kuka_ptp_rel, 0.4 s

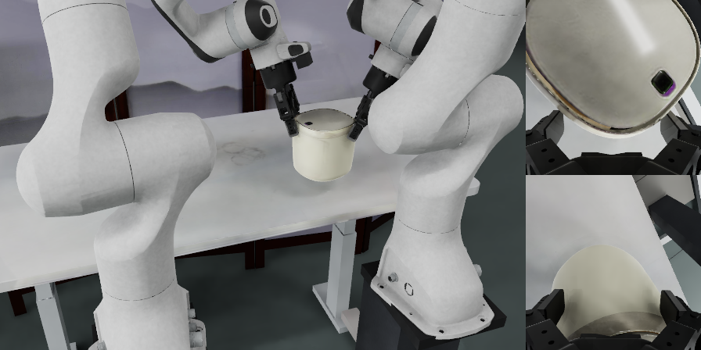R joints 1 -13 -20 -159 31 133 36, 344 -279 149, 0 47 -88, -84 48 25, 85. L joints 8 33 -50 -112 1 125 32, 403 -165 150, -37 -22 -90, -85 48 23, 85. Camera -666 281 705, 82 -28 -51, -32 -95 0

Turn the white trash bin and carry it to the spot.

R: PTP_REL {A1 -0.72, A2 0.85, A3 -0.74, A4 -3.70, A5 5.94, A6 7.08, A7 1.93}
R: GRIP(84.9)
L: PTP_REL {A1 -6.78, A2 8.96, A3 2.85, A4 10.98, A5 5.91, A6 -6.48, A7 5.14}
L: GRIP(84.9)
